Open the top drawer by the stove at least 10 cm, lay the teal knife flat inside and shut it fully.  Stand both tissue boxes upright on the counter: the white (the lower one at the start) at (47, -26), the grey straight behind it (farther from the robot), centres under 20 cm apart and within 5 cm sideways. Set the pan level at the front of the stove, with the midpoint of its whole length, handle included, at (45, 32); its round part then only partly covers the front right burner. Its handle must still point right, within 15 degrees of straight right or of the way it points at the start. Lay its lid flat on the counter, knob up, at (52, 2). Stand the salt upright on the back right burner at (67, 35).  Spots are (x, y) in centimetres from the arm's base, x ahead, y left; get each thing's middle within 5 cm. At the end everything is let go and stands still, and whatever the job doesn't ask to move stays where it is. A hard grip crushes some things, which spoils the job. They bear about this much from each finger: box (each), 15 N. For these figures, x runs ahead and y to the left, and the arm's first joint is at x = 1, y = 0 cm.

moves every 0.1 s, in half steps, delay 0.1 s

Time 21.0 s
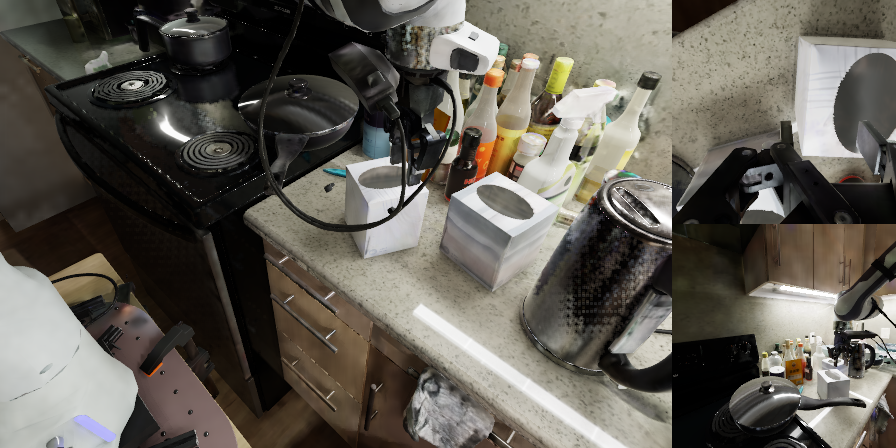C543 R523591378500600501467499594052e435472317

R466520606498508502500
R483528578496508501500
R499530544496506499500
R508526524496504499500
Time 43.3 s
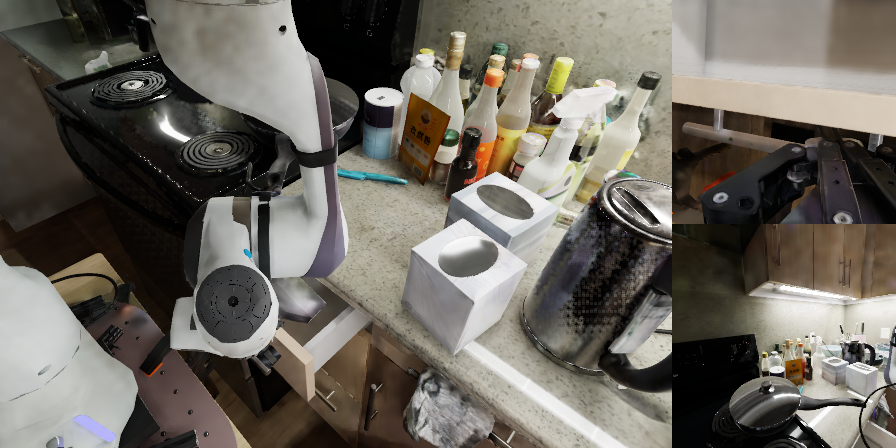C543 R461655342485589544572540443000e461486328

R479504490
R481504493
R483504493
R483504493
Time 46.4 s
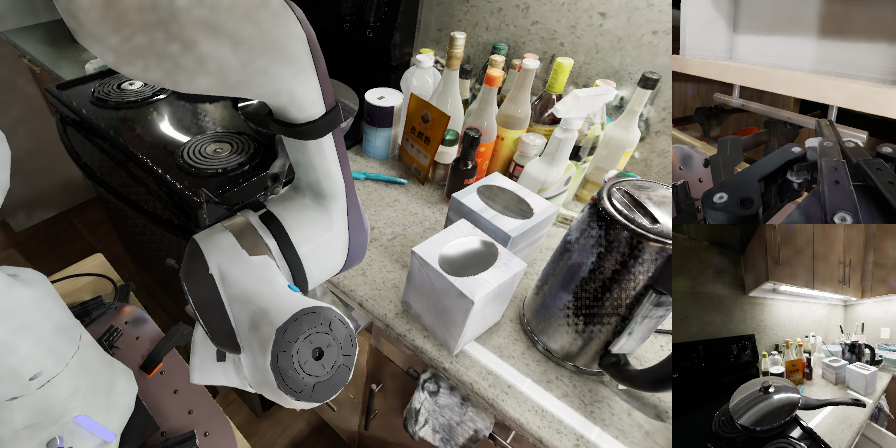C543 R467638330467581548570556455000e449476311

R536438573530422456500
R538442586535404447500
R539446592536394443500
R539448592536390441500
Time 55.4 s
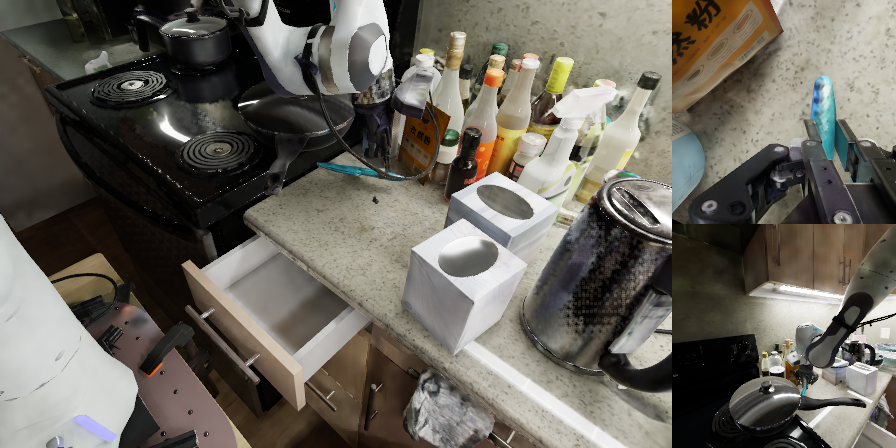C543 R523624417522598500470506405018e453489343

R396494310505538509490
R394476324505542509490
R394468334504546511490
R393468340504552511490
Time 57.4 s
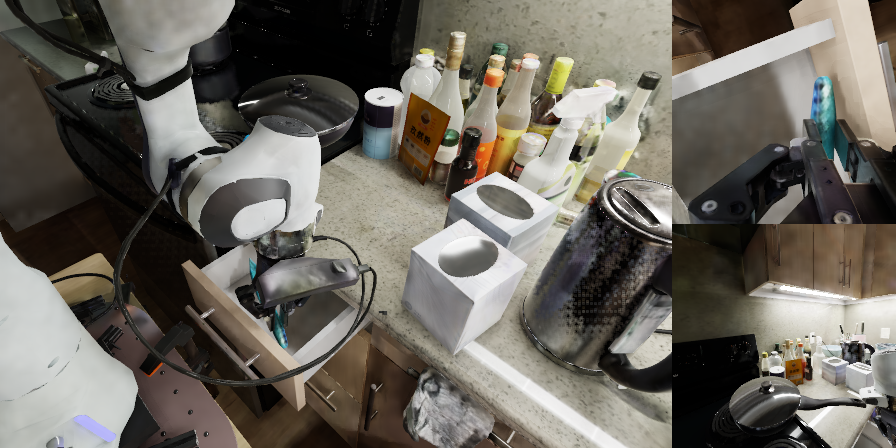C543 R475648344489598486409484462018e448479328

R526528525495570481490
R526526527497576481490
R526526527497578481490
R526526525497580481490
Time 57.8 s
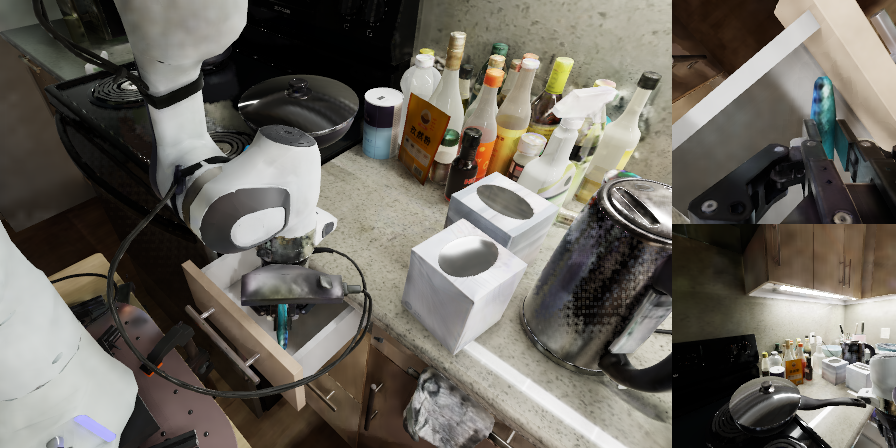C543 R476651346491599488401490492018e450482333

R527526523497580481490
R527526523497582481490
R527526523497582481490
R523530518499566484490
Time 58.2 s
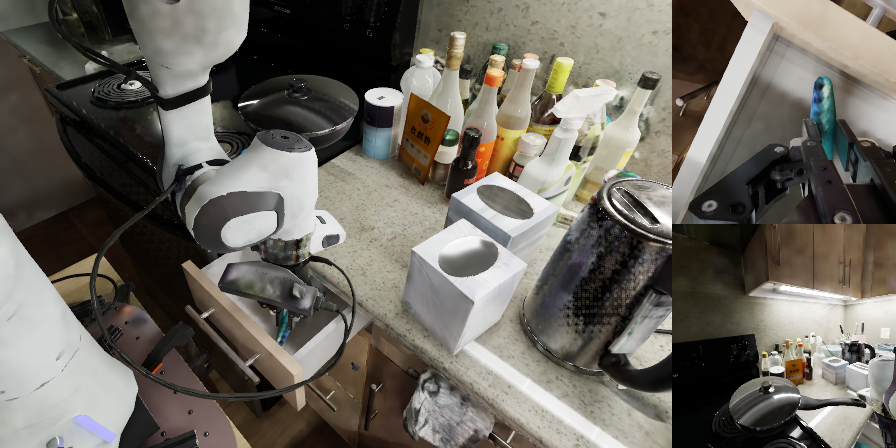C543 R477653348494599489405497532018e451484338

R518532515500550488490
R510538512499530492490
R507542509501518494490
R509534510501510496490
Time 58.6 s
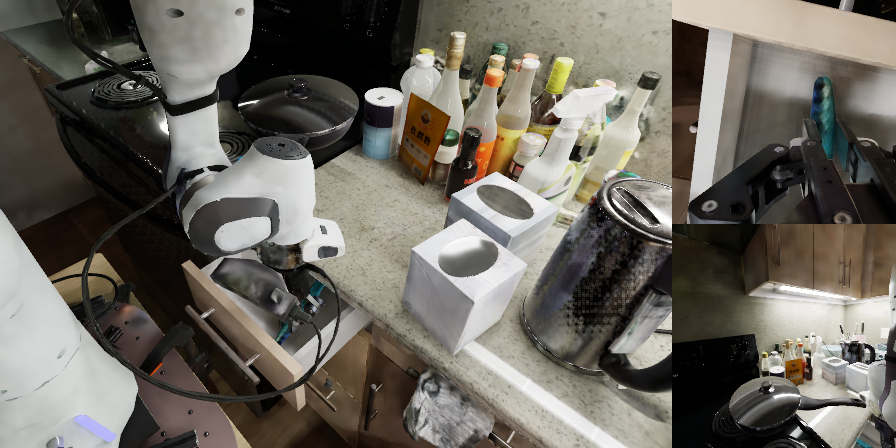C543 R477657349496599490416502554018e453488342

R510526510501506496490
R515516509501506496490
R514510511503504496490
R514508511503504496516
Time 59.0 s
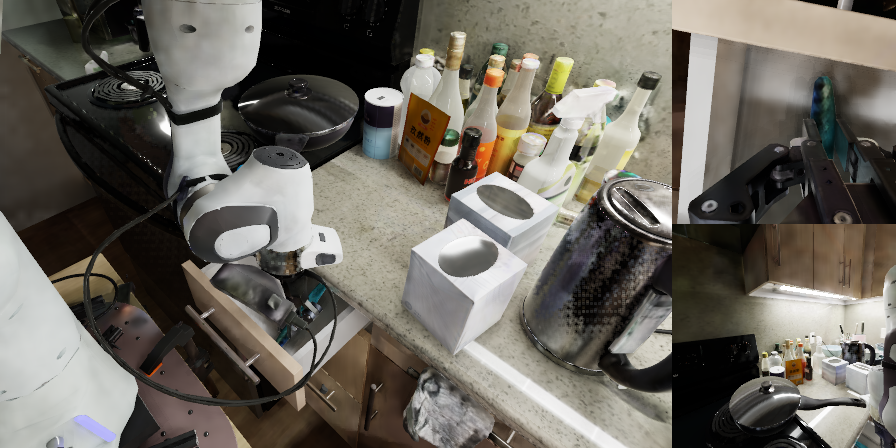C543 R477660349496599489416502555018e455491344

R512508510503504496516
R511508508501504496516
R505508505500502498508
R504506503
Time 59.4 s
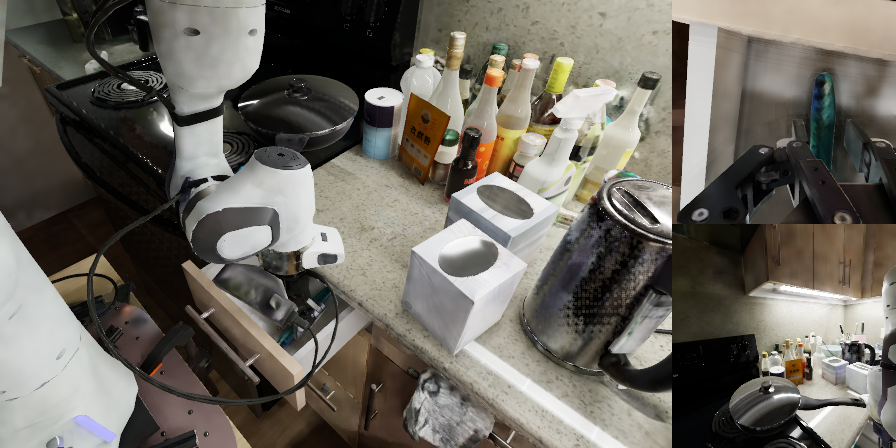C543 R478660350497599490417503556034e456491345

R502504502
R502502502
hold
hold
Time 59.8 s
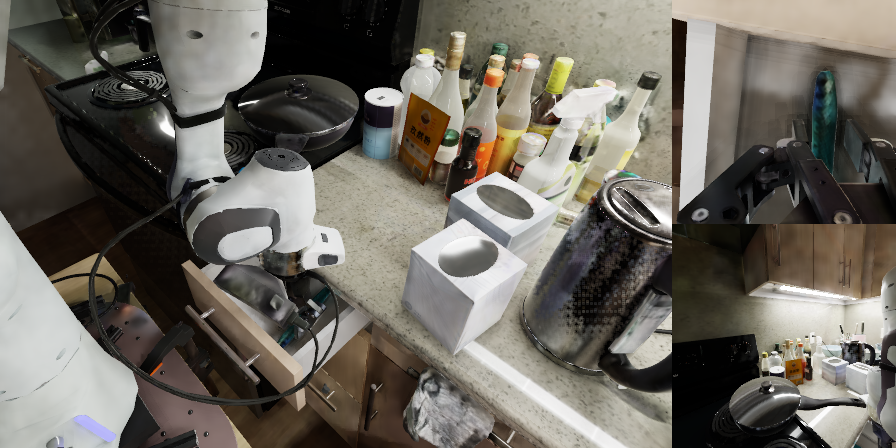C543 R479661350497599490418503557034e455491345

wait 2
R500466500
R500432500
R491392492495506505484
R479358480490512510484
R463360478489514516479
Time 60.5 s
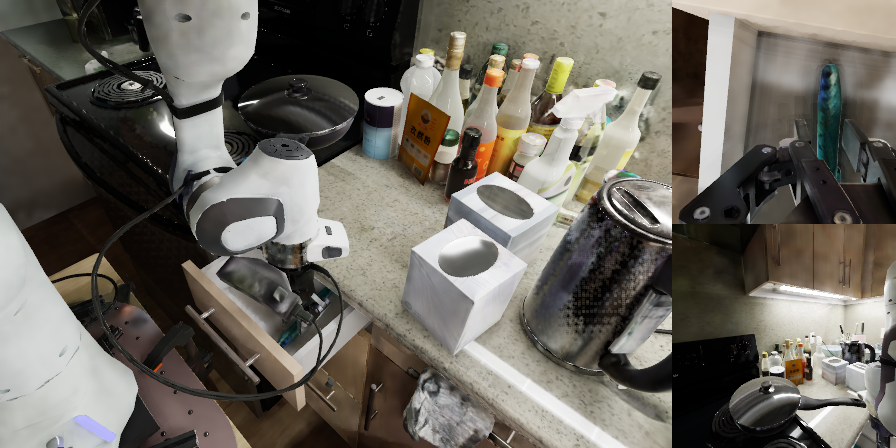C543 R481656350497599488418505557026e451487343

R447378477491514519490
R428406457485520528484
R420426436478524535493
R424448432482522535491
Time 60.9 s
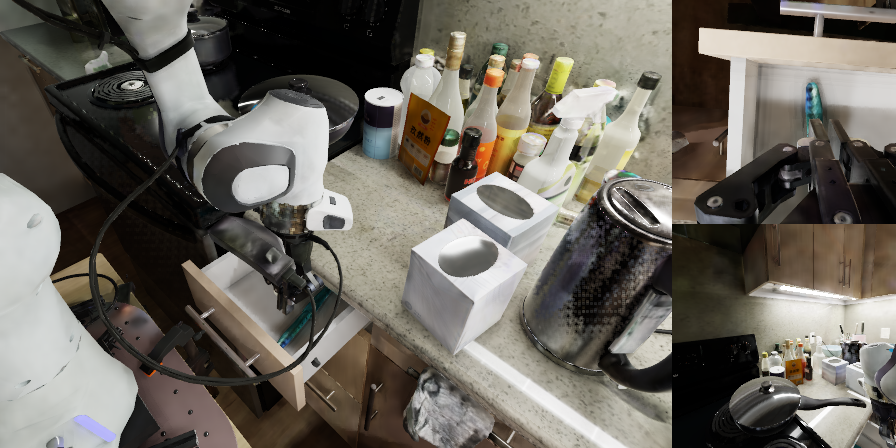C543 R475639346484597479424501566002e437476330

R435462440486518532500
R433482442506518536500
R423500438521522542500
R423512438529522542500
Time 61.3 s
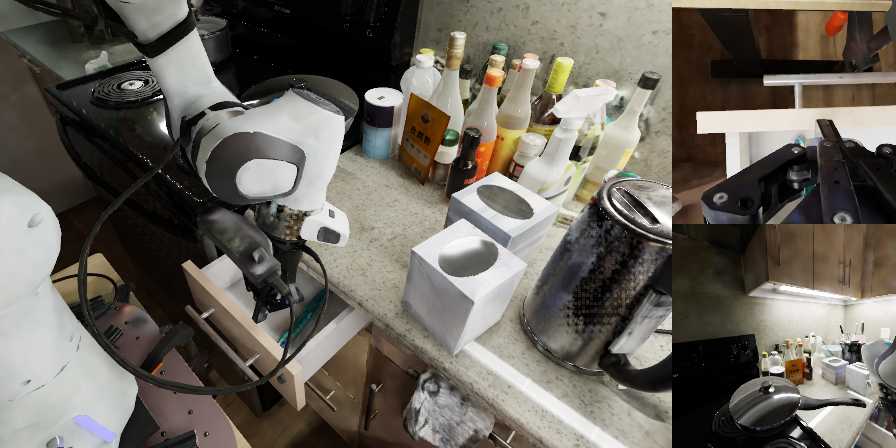C543 R467637339469592478431494572000e437474325

R429518439532518536500
R434540446532512524500
R433558452534508516500
R441570464529504507500
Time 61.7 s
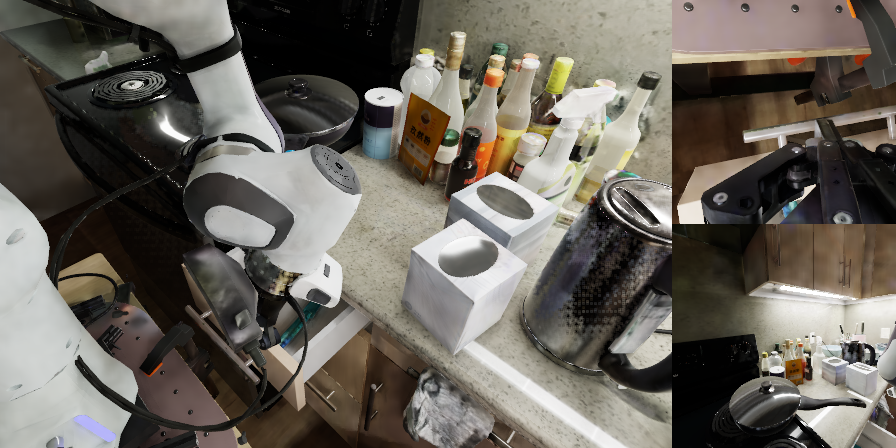C543 R457640331453588498442471576000e441475326

R452576470522500500500
R468576482517496493500
R479574494514496490500
R492554501510494491500
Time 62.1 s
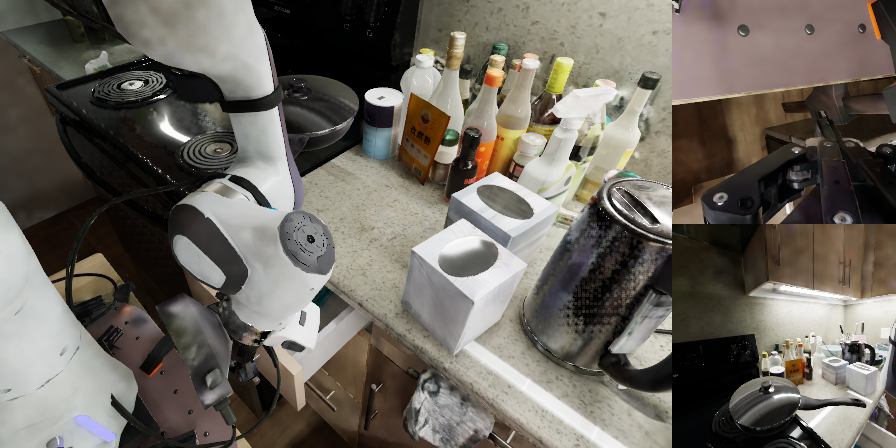C543 R450650328453588510444462574000e450482334

R500536500507496495500
R518520511505496497500
R532508526
R551504545512500492500
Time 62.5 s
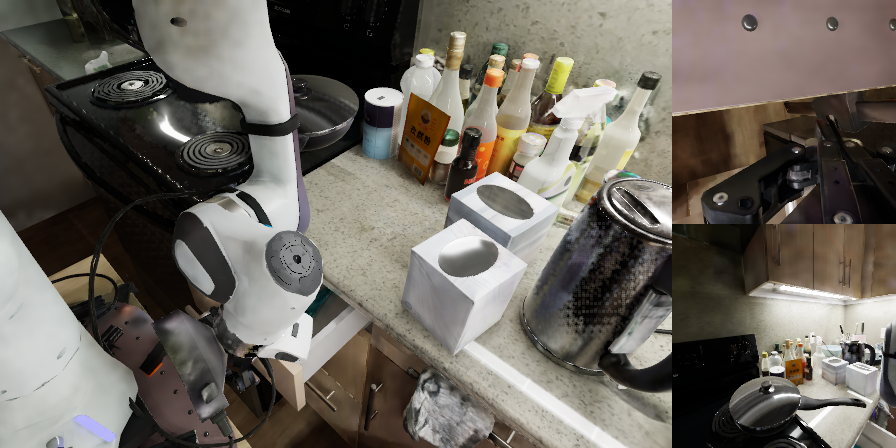C543 R449656329455588512443461572000e455487339

R561504559518502489500
R567504570527506482500
R583506585534508477500
R589506588539510474500
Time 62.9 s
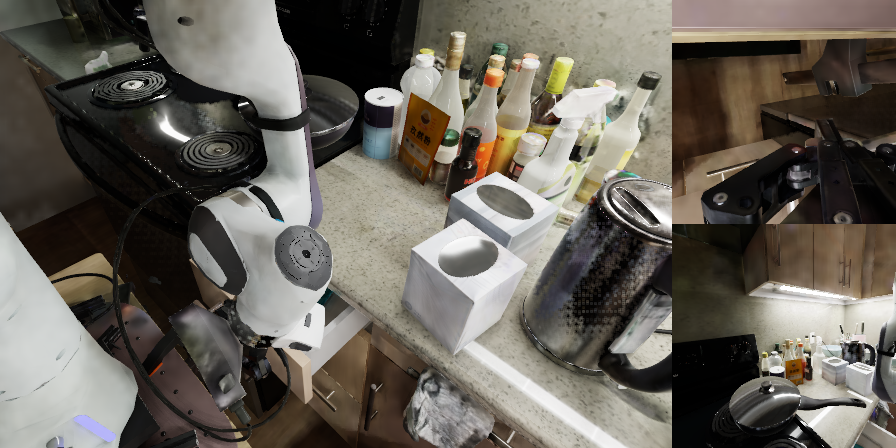C543 R456657336460590518441460570000e456488339

R590506588539510474500
R587508584540510468500
R582508579539508464500
R582508577538510456500
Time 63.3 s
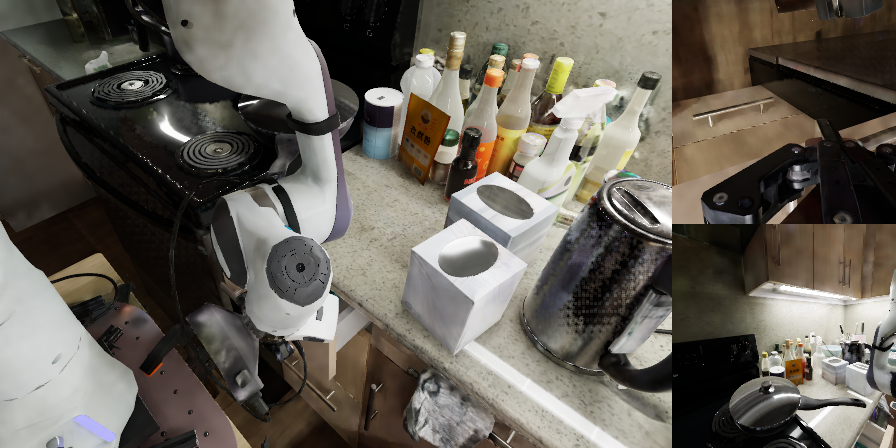C543 R466658347474590535440456566000e459489337

R583508575539510450500
R579506570537510451500
R576504564532508455500
R572502555525506462500
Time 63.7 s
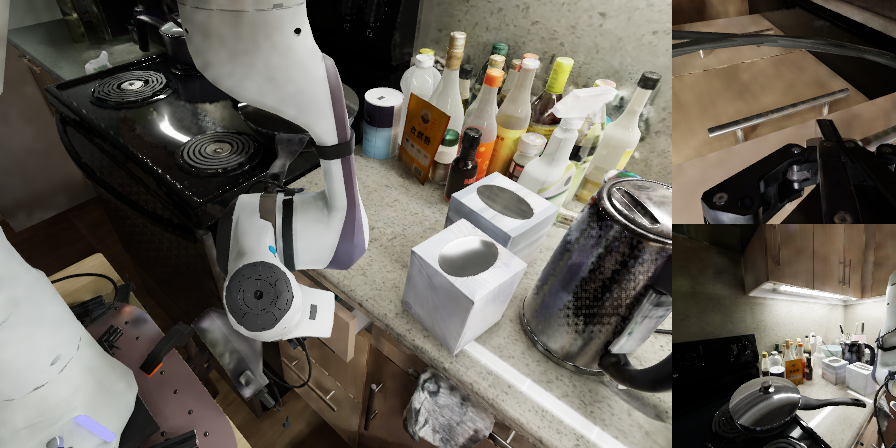C543 R474660357495586552434458563000e462491338

R567500546520504467500
R560498539515502472500
R555496532512500478500
R550494527509500483500
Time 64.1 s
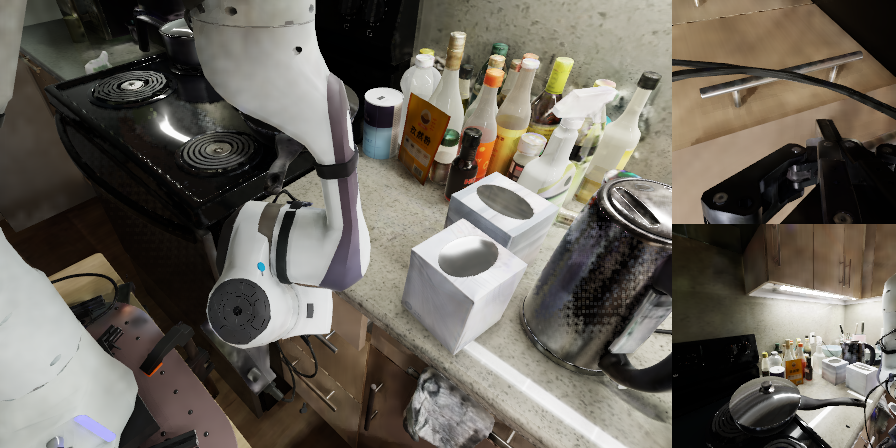C543 R480661363507580559431462561000e464494340

R547494524506500489500
R541492519504500490500e494502509
R536492516504500490500e492500509
R531490511503500492500
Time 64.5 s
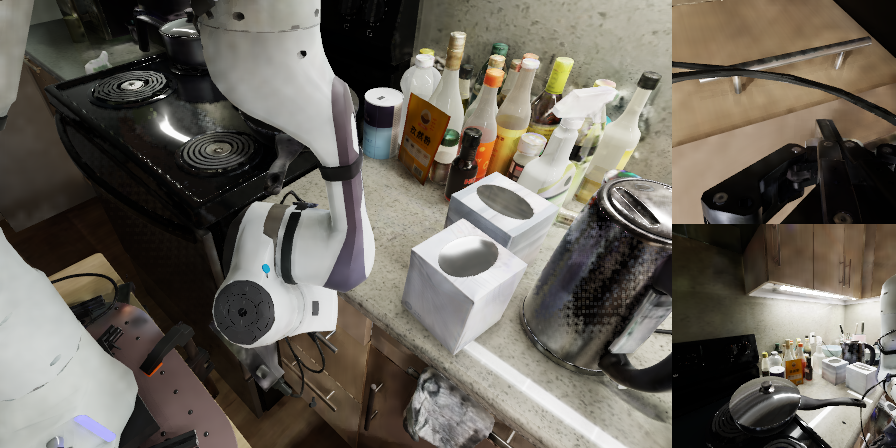C543 R483661366510579560430462560000e465495340

R527490509503500492500
R510490491503502494500
R494490475503502494500
R489490472503502494500
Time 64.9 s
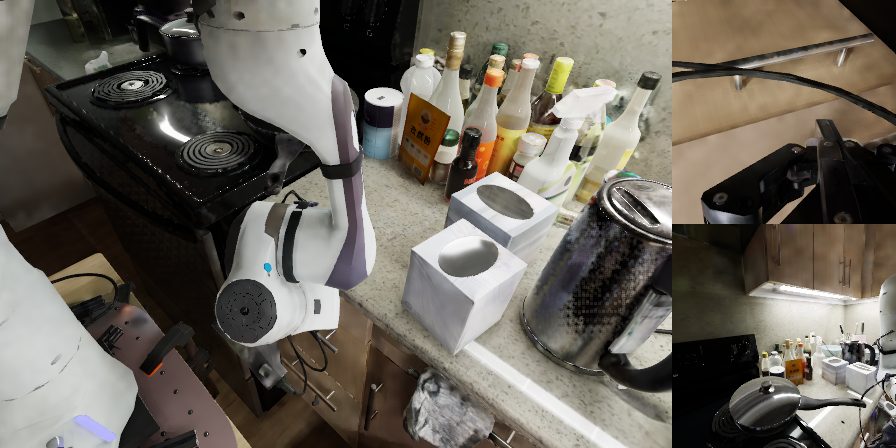C543 R483661366510579561429463560000e464495341

R483490471
R484492477
R487492482
R490492486
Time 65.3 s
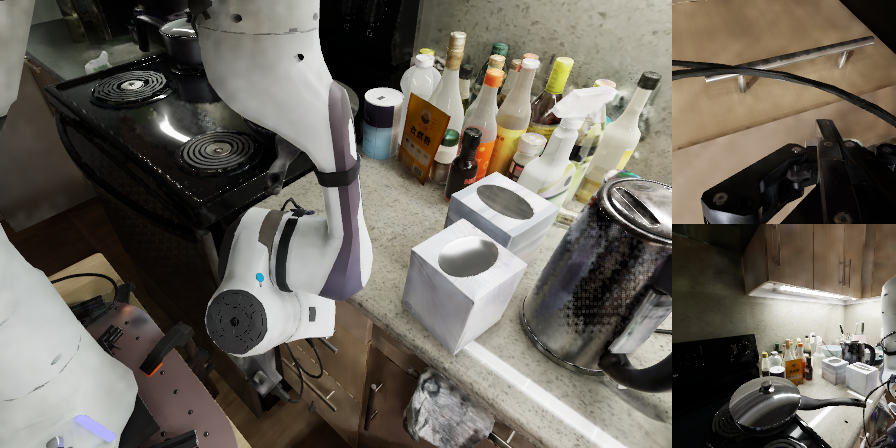C543 R482661364512578561430463561000e465495341

R492492486
R494492489
R494492487
R494492489
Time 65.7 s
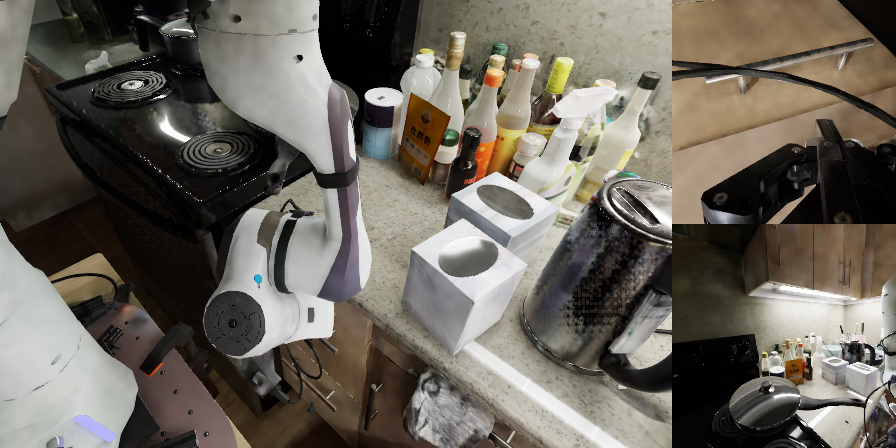C543 R482661363512578561429463560000e465495341

R497492493
R498492498
R502492502
R502492502
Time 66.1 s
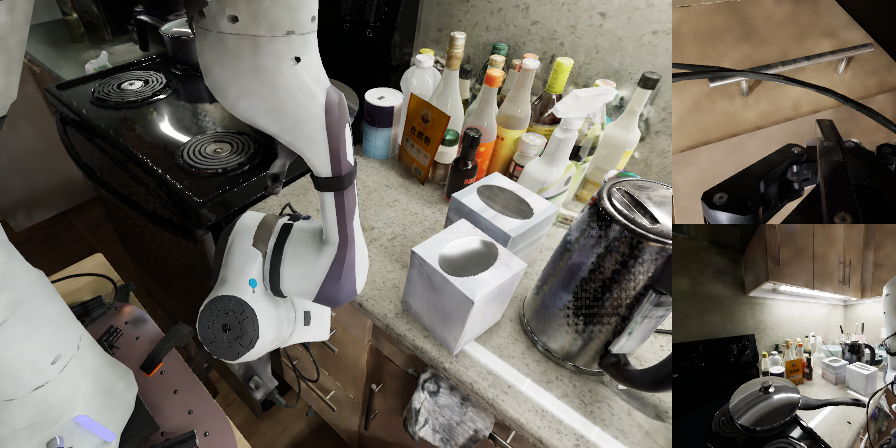C543 R481661362512578561429464560000e465495340

R502494502
hold
hold
hold
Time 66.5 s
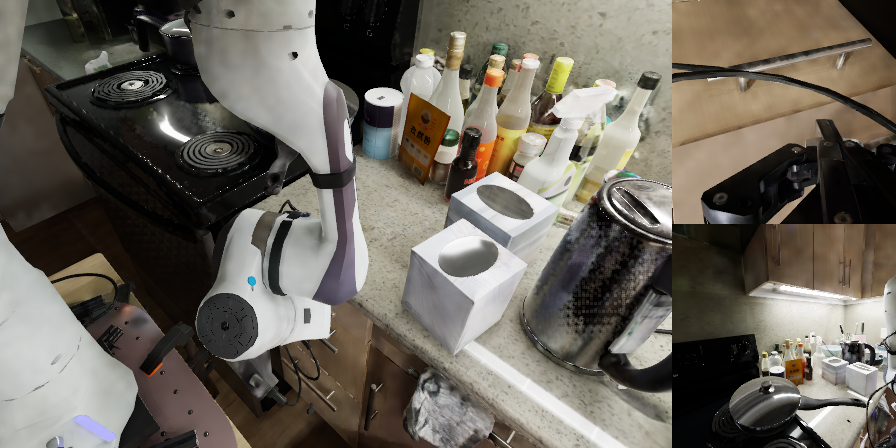C543 R481660362513578562429464560000e464494340

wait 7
R514504513
R526506527
R535506534
R534506538
R521508532
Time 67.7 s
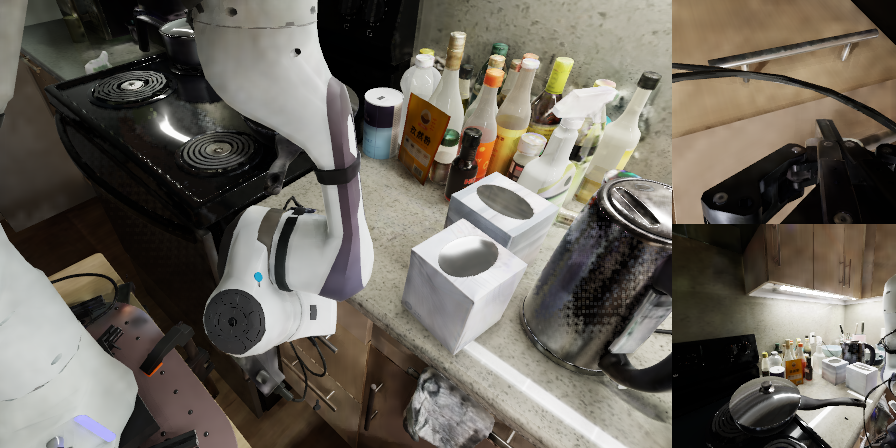C543 R484659364513578562429465560000e464494340

R517506529
R514506527
R512506524
R512506524
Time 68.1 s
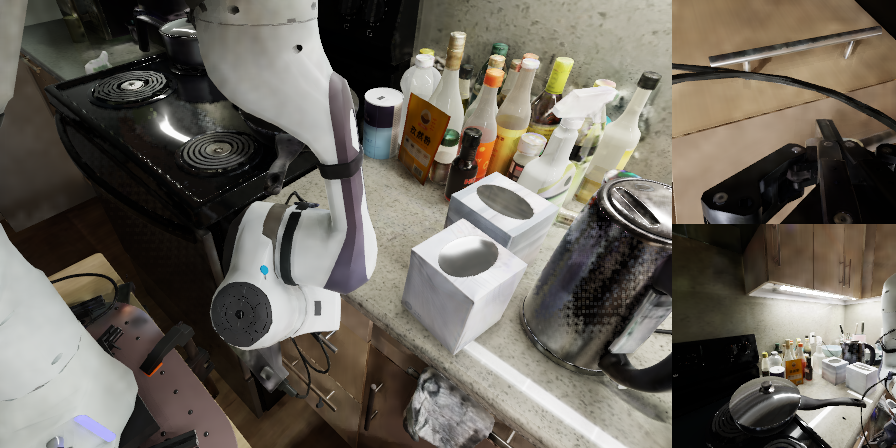C543 R485659364513578561429465561000e464494340

R512506524
R510506522
R507504517
R506502515
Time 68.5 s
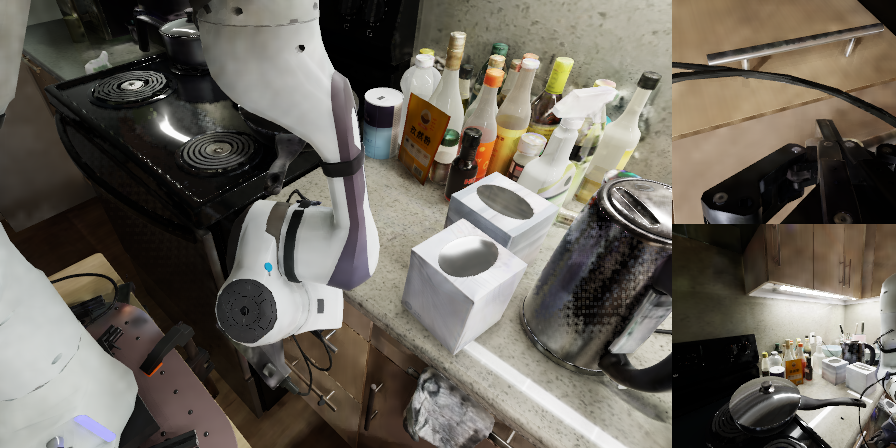C543 R486660366513579561429465561000e464495341

R506498511
R507496509
R507494509
R507494509
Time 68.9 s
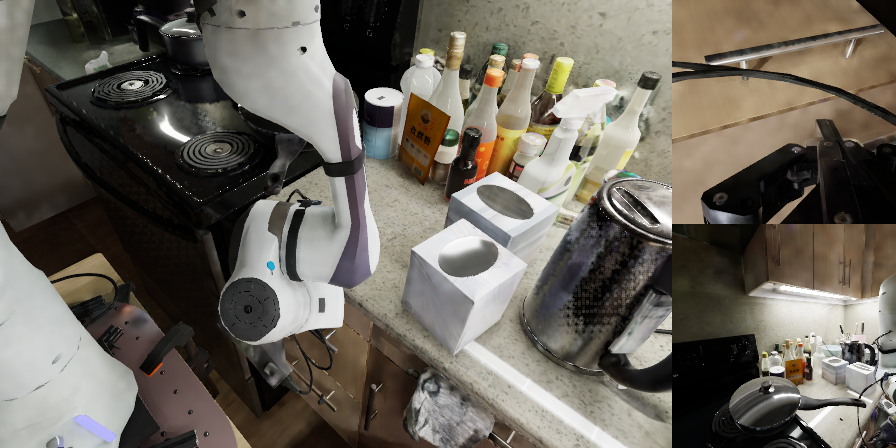C543 R486661366512579560429464561000e464495342

R507494509
R507494509
R507494509
R507494509
R507494509
R507494509
R503494505
R500496502
R494496497
R491496492
R482494485
R474492475
R474492475
R474492473
R476494472
R479494470
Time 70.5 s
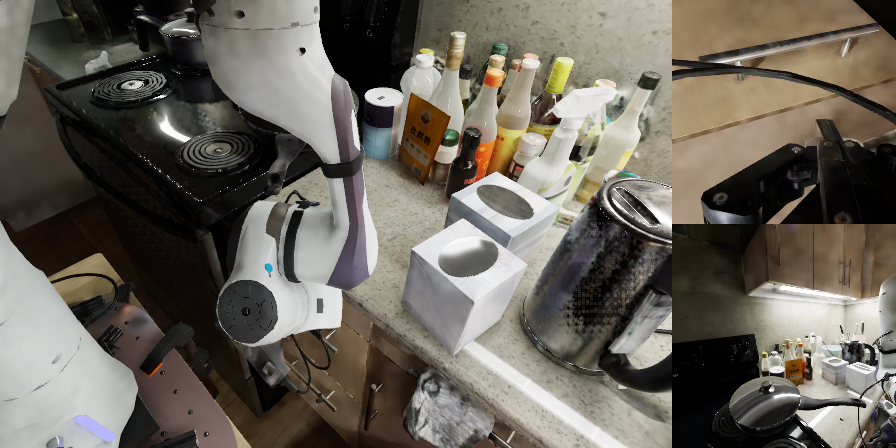C543 R485661367512578562429463560000e464495342

R479494470
R479494468
R483494471
R489494480
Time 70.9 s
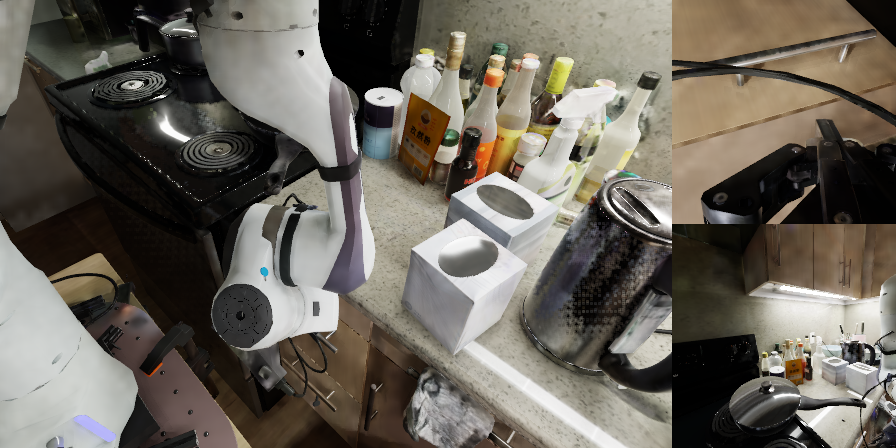C543 R483661365512578561429463560000e464495341

R497492491
R500494500
R502496502
hold
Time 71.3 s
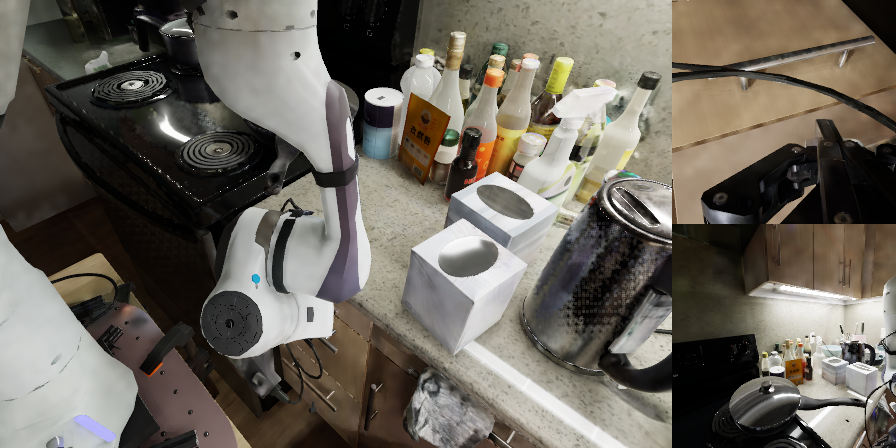C543 R483660363513578562429464560000e464494340

hold
R500504500
R500504500
R500504500
R500504500
R500504500
R500504500
R500504500
R491480492497498506500
R485458483496498511500
R482410475491496531500
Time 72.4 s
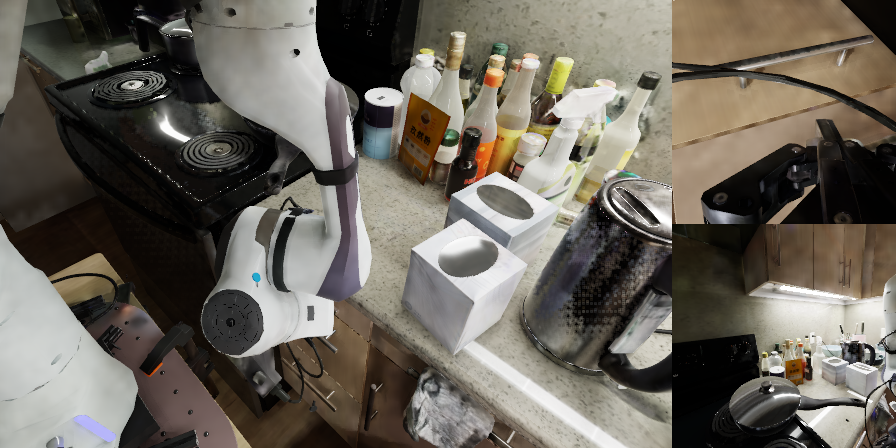C543 R482659363511578561429464560000e463493339

R483366469486496548500
R496356475484498548500
R506362479485502540500e382398395
R514362480483506540500
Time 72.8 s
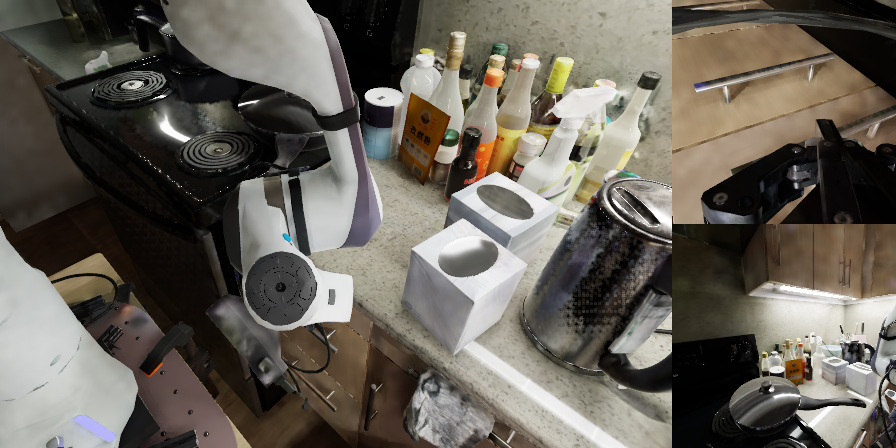C543 R480647359490582556434453559000e455483331

R515366482481508541500
R517376483479510541500
R516384489481510541500
R520402512485510530514
